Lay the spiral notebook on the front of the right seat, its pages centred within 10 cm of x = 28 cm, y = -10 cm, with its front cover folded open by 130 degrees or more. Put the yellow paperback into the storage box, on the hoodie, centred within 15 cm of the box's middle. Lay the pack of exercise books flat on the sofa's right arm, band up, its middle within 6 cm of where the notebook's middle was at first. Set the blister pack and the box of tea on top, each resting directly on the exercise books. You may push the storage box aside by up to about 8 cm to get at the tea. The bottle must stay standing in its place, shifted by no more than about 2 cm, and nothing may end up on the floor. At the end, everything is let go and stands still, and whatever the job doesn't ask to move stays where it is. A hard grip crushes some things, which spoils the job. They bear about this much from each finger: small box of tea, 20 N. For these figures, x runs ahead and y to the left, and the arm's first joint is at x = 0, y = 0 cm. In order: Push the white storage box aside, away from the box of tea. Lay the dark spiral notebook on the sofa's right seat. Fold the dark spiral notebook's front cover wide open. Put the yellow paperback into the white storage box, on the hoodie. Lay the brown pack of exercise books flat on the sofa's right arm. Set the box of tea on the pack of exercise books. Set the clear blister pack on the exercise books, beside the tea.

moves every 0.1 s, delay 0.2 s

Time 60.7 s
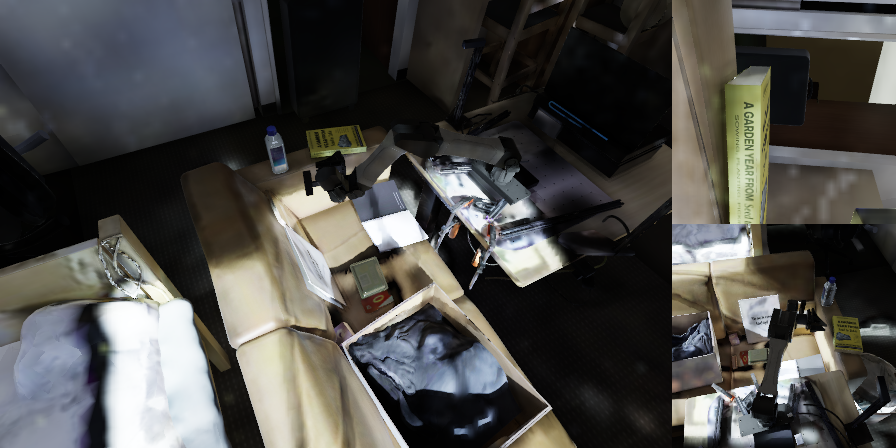C554 R503733491481510598501401511034

R506510506
R506507506
R506505508
R506505508
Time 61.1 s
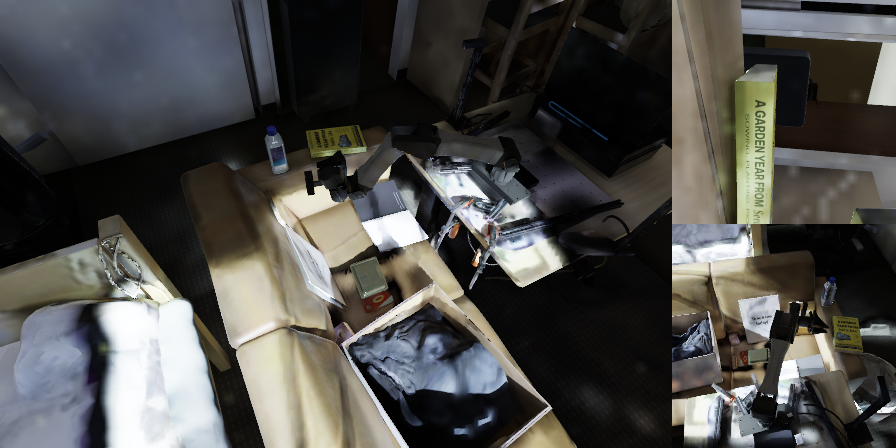C554 R503736493479510597500401510034

R506504508
R506504507
R507504507
R506504506
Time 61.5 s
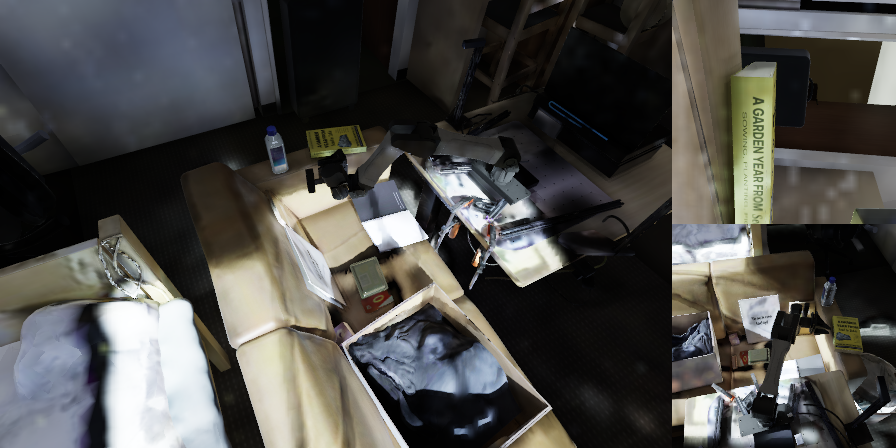C554 R504736495479510597501401510034

R505503504
R504502502
R504502500
R504502500
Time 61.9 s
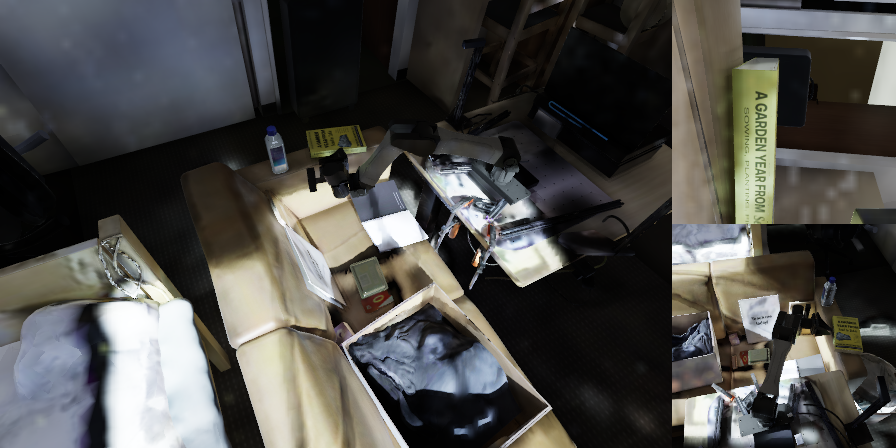C554 R505737497479510597501401510034

R504502500
R503501500
hold
hold
